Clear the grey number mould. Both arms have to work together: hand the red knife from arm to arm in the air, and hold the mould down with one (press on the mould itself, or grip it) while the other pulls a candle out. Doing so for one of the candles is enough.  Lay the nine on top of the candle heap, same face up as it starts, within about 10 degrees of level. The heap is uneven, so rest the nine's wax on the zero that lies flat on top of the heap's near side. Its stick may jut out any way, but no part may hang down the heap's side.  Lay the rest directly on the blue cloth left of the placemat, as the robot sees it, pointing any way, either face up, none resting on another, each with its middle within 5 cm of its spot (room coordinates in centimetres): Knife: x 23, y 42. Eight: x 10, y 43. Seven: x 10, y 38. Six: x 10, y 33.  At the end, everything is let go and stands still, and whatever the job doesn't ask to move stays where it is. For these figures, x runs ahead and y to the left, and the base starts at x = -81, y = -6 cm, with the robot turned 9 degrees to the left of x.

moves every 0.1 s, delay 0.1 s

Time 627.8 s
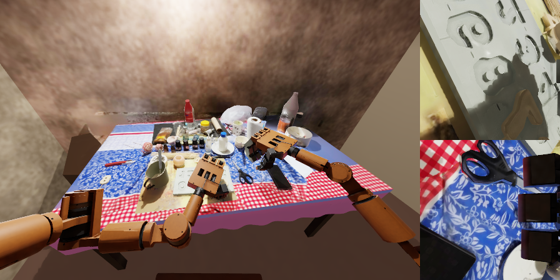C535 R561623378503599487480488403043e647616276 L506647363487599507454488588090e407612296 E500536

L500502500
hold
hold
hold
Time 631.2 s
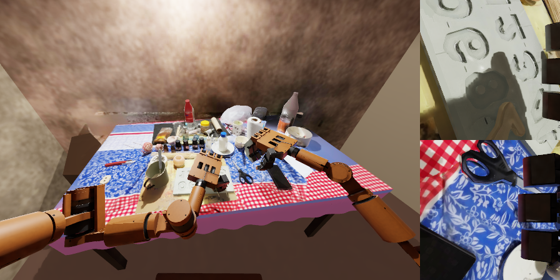C535 R561623378503599487480488403043e647616276 L503643367486599498445494583073e411610297 E500536

L499511500
L500509500
L500507500
L502503501
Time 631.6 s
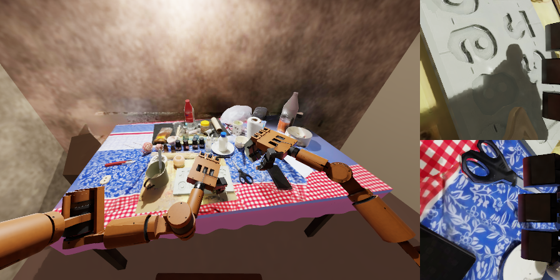C535 R561623378503599487480488403043e647616276 L502648367486599498445494583073e410611296 E500536

L503501503
L504500503500500500494
L503501502500500500494
L502502500500500500495
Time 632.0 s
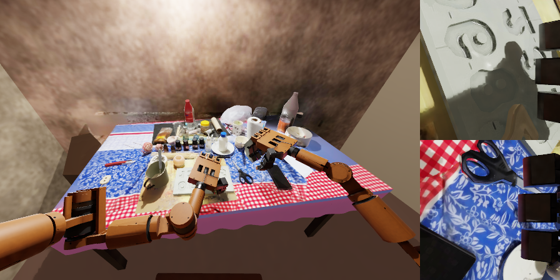C535 R561623378503599487480488403043e647616276 L503648368486599498445494583065e411612296 E500536

L501503499500500500493
L500502500500500500495
L499501500500500500493
L500500500500500500495
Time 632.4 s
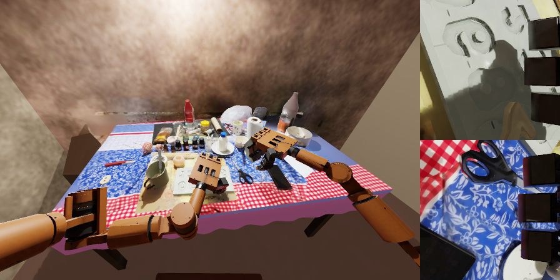C535 R561623378503599487480488403043e647616276 L504649368486599498445494583052e411612296 E500536

L500500500500500500495
hold
hold
hold
